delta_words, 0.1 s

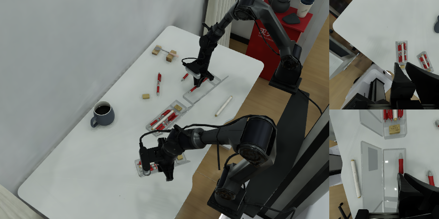R 156 1180 988, -15 95 -28, -69 10 72, 10. L -17 1014 479, -23 97 10, -21 -15 97, 24. Camera 1232, 0 82 58, 100 0 0

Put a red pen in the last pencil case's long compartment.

R right 1 down 1 near 3 tipaway 0 close 10 L right 0 tipaway 0 open 1
